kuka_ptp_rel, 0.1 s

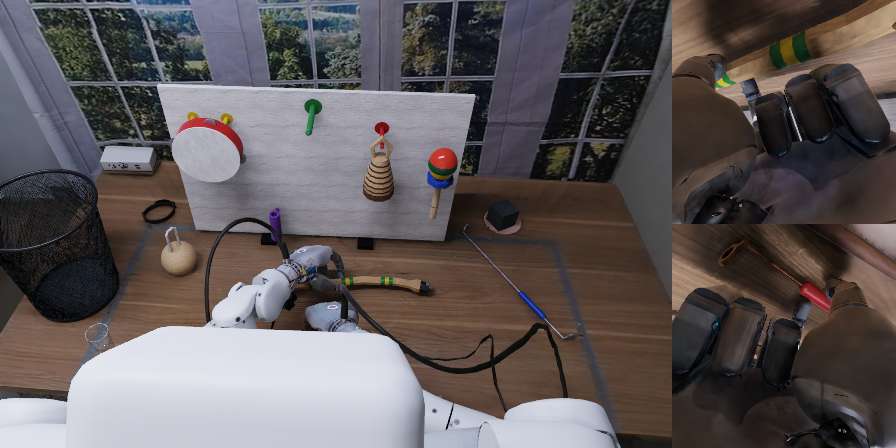R joints -43 -37 -63 -121 -51 -47 21, 435 22 13, 1 25 -97, -100 5 0, 21, tips -43 -153 225, -39 -180 224, -17 -149 123, 4 -150 118, 19 -160 112. L joints 36 23 45 -88 36 17 -9, 592 -52 23, 6 -43 -90, 99 13 0, 14, tips -65 148 221, -66 173 222, -34 144 125, -13 145 122, 3 152 114. Camera -144 -37 954, 71 0 -71, 0 -100 0

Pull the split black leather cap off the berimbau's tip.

R: PTP_REL {A1 -0.57, A2 -2.65, A3 1.15, A4 -3.42, A5 0.28, A6 -0.78, A7 0.90}
R: GRIP(41.5)
R: SET_thumb({thumb_x -3.1, thumb_y 5.6, thumb_z 1.7})
R: SET_index({index_x -2.2, index_y -6.6, index_z 2.1})
L: GRIP(0.0)
